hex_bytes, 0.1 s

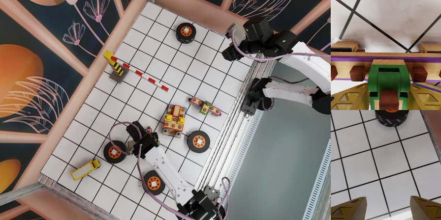R 284 742 419, -41 83 39, 69 0 72, 47. L -61 846 -7, 1 100 0, -13 0 99, 31. Camera 924, 0 98 18, 100 0 0

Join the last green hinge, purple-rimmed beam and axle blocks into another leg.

8008008008008008007DD7FA8148587EA7E0800CC4
